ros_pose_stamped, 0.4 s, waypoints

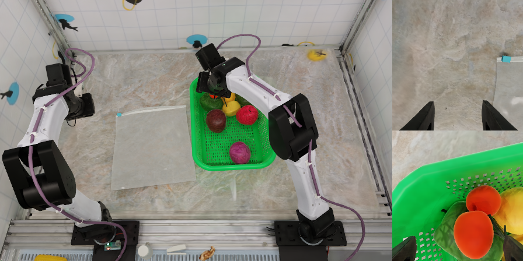R 470 -25 113, 48 12 -87, -10 -98 -19, 68. L 364 396 143, 44 11 -89, 23 -97 0, 34. Camera -177 -10 947, 50 4 -87, 1 -100 -4
right_pose: {position: {x: 0.4702, y: -0.0248, z: 0.1127}, orientation: {x: -0.964, y: 0.072, z: -0.242, w: 0.082}}
right_gripper: {position: 0.0684}
left_pose: {position: {x: 0.3645, y: 0.3956, z: 0.1433}, orientation: {x: -0.966, y: -0.115, z: -0.230, w: 0.028}}
left_gripper: {position: 0.0340}

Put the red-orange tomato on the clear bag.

right_pose: {position: {x: 0.4760, y: -0.0299, z: 0.0860}, orientation: {x: -0.968, y: 0.072, z: -0.229, w: 0.075}}
right_gripper: {position: 0.0671}
left_pose: {position: {x: 0.3644, y: 0.3956, z: 0.1433}, orientation: {x: -0.966, y: -0.115, z: -0.230, w: 0.028}}
left_gripper: {position: 0.0337}
